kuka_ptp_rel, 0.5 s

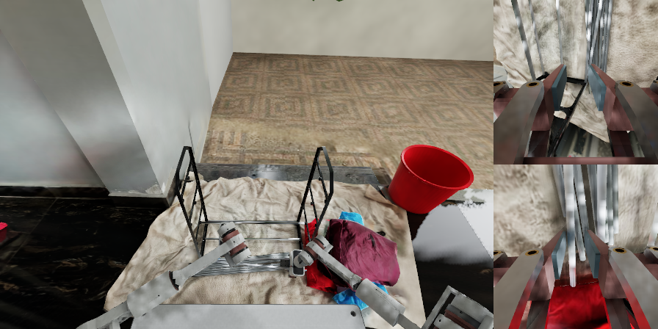R joints 123 -82 -143 -55 21 60 -44, 512 -180 30, 29 0 -96, 95 -9 29, 23. L joints -97 -100 149 -87 18 93 31, 516 82 224, 33 9 -94, -94 -1 -33, 27. Torso joints 106. Base. Camera 113 1 1051, 71 0 -71, 0 -100 0

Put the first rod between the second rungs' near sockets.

R: PTP_REL {A1 -0.01, A2 -0.32, A3 -0.11, A4 1.05, A5 -0.02, A6 -0.77, A7 -0.11}
R: GRIP(22.1)
L: GRIP(28.3)
